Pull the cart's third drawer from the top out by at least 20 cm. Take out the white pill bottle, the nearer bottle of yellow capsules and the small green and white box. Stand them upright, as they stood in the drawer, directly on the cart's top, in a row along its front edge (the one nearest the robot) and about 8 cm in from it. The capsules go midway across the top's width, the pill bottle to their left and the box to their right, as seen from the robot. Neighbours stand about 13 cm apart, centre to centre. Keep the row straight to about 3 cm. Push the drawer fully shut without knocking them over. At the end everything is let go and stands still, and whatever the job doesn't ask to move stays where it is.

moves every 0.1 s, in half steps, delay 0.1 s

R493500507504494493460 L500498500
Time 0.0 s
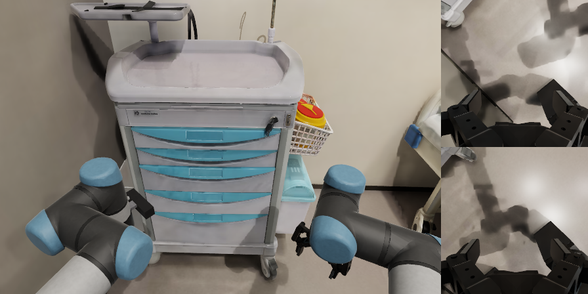C534 R562666355498600499572501430085 L438663361500600502571502430085

R486502514510488485460 L499494502
R477504521513484480460 L499492502500498500500
R475506519512484479471 L497494501
R475506519512484479486 L498494499500496500500
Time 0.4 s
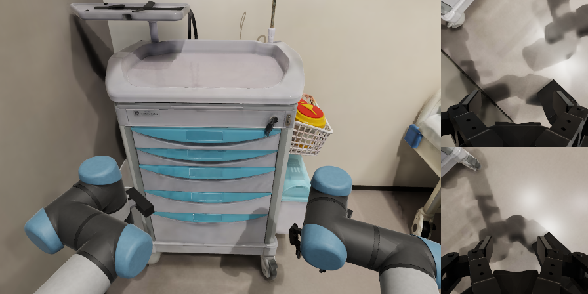C534 R560665358507600505576498435049 L438662361500600503572502430085

R476506518512484479500 L498494499
R476508518512484479500 L498494499500496500500
R476506518512482479500 L497494501
R476508518512482479500 L497494501500496500500
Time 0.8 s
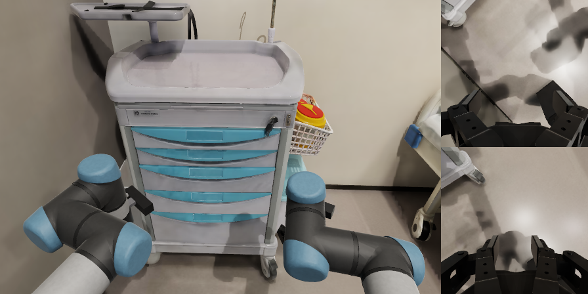C534 R555666362519597515582492443040 L438661361500600503573502432085

R476508518512482479500 L497492501
R476510518512484479500 L497490501500496500500
R476510518512484479500 L497486501500496500500
R476510518512484479500 L496486502500494500500
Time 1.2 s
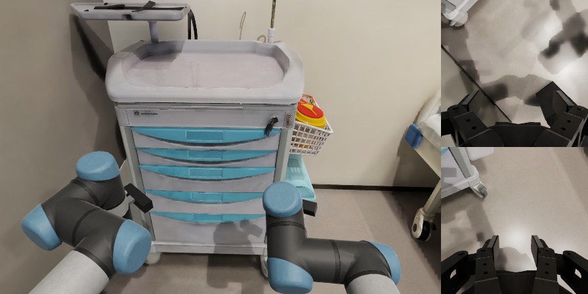C534 R551666366530592526586485451040 L438659362500600504574502433085

R476510518512484479500 L496486502500494500500
R476510518512484479500 L494486501500492500500
R476510518512484479500 L496484499500494500500
R476510518510484478500 L494484501500494500500
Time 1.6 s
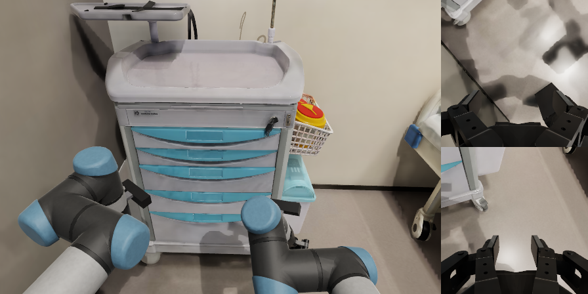C534 R547666370539584537588478458040 L438656362500600504577502436085

R476510518510484478500 L496484502500494500500
R475510517510484478500 L496486502500492500500
R475510517512484479500 L496486502500494500500
R475510517510484478500 L496484502500494500500
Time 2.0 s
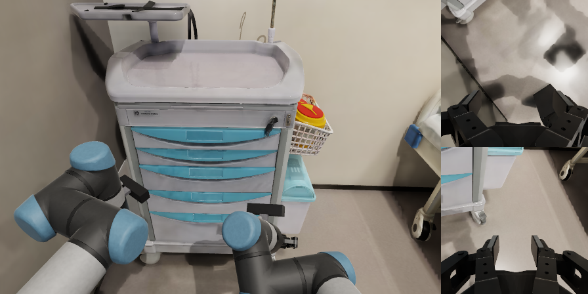C534 R543666374546575547588468465040 L437653363501600505579502439085

R476510518510484478500 L496482502500494500500
R476508518510484478500 L496480502501492498500
R476508518511484476500 L493480503501492498500
R475510517511484476500 L493482503500492500500
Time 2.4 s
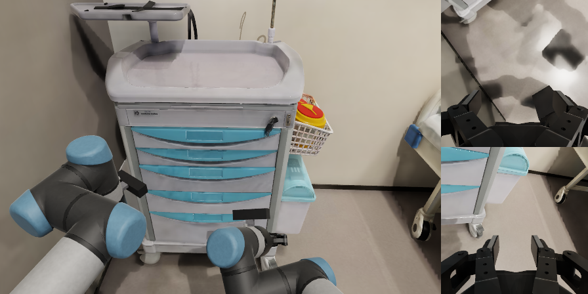C534 R538666378550564558586459471040 L437649363501600506582502442085

R475510517510486478500 L496482502500492500500
R475510517510486478500 L496482502500492500500
R476508515510486478500 L496480502500492500500
R474510514510484478500 L496480502500492500500
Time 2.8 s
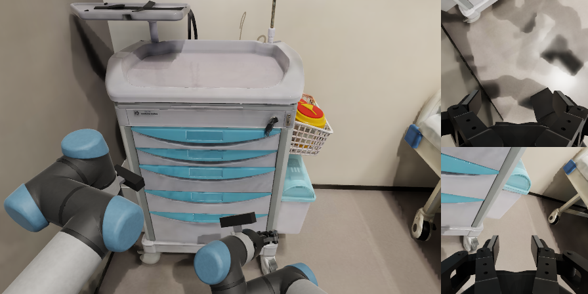C534 R534666382553552567582449474040 L436646364501600506584502446085

R476508515510486478500 L496480502500492500500
R475510517510486478500 L495480504501492498500
R475510517510486478500 L495480504500492500500
R473510516510486478500 L496482502500492500500
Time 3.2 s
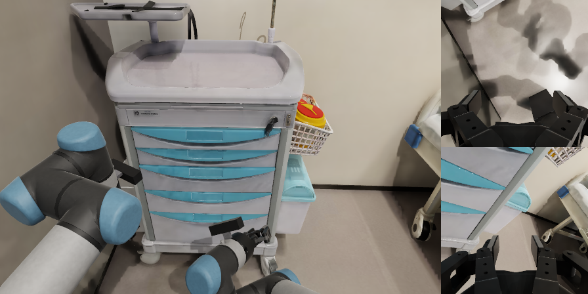C534 R529667385553539576577441477040 L436642365502600507587502450085

R474508514510488478500 L496482502500492500500
R474508514511488476500 L496482502501492498500
R473506516510488478500 L495480504500492500500
R472506517510486478500 L496480502500494500500
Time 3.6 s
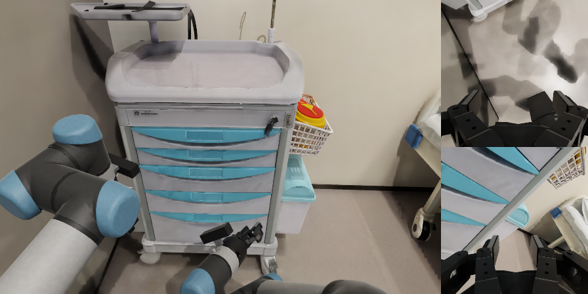C534 R524667388551526582570432478040 L435638365502600508589502455085

R472504517512488479500 L496480502500494500500
R472506517513488477500 L496482502501492498500
R472506517510488478500 L496482502500492500500
R473506516510488478500 L496480502500492500500
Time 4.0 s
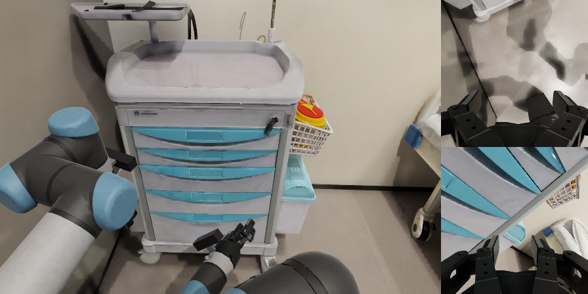C534 R520667391547512587562425477040 L434634366502600509591502459085

R470504516510488478500 L496480502500492500500
R470506516512488479500 L495480504501492498500
R470506516510488478500 L495482504500492500500
R470506516512488479500 L496482502500492500500
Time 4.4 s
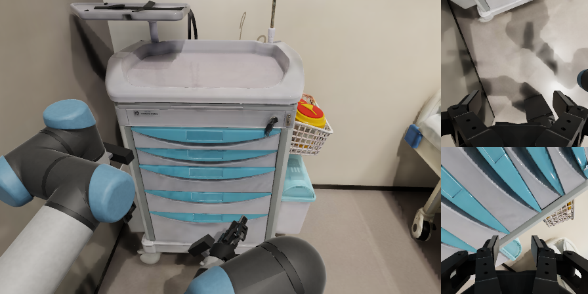C534 R515667394541500591553419476040 L434630367502599510593502463085

R470504516510488478500 L496482502500492500500
R470504516512490479500 L496480502500492500500
R470506516510490478500 L496480502500492500500
R470506516512490479500 L496482502500492500500
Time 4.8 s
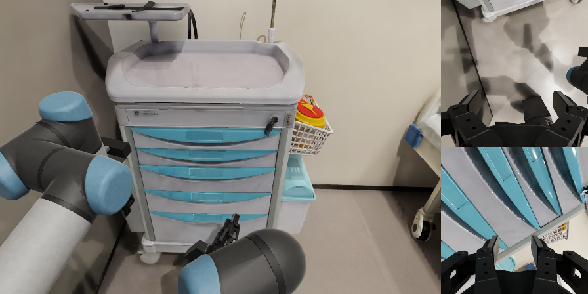C534 R509667397534487593544414473040 L433626367502599511595502468085

R470506516512490479500 L496482502501494498500
R473506516512490479500 L495482504500494500500
R473506516509490479500 L495480504500492500500
R471506514509490479500 L495482504500492500500
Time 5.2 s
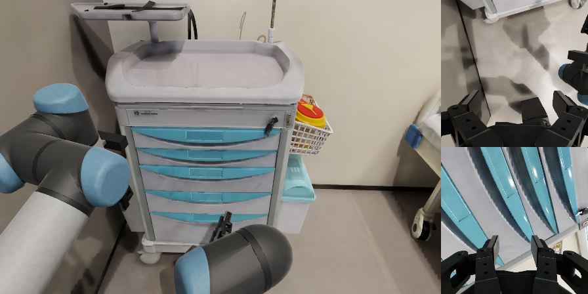C534 R504668400525476594534412468040 L433622368502599511596501471085

R470504516512492479500 L496482502501492498500
R470506516512492479500 L496484502500494500500
R473506516512490479500 L496484502498494499500
R473506516511490481500 L496484502498494499500
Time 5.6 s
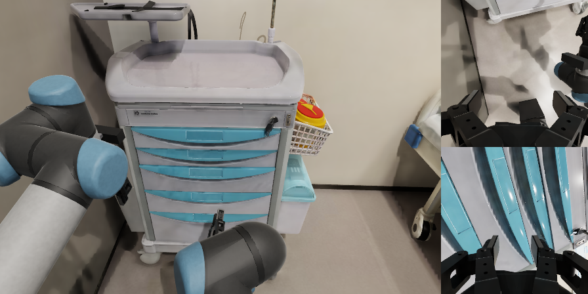C534 R499668403516466593525411463040 L432619368502599512597501476085

R473506516512490479500 L496484502500492500500
R470506516512490479500 L496484502500492500500
R471506514510490478500 L496484502500494500500
R472506517509490479500 L498484503500494500500
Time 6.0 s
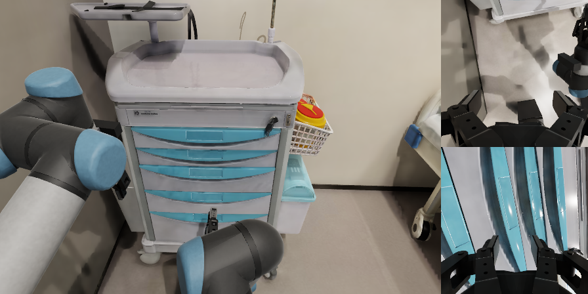C534 R493668405505458590516411457040 L431615369502599513598501480085

R473506516511492481500 L499484502500494500500
R472508517512490479500 L499488502
R471508514512490479500 L497490501500496500500
R471508514510490478500 L497494501
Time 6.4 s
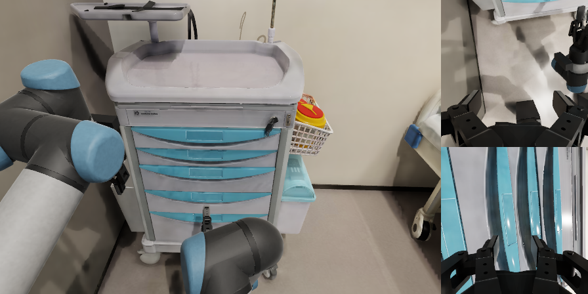C534 R488668408494451587508413451040 L431612369502599513599501483085

R472506513511492481500 L497494501500496500500
R483506511506494487500 L497496501
R487504513504496491500 L497496501
R488502514504496491500 L497496501498496499500
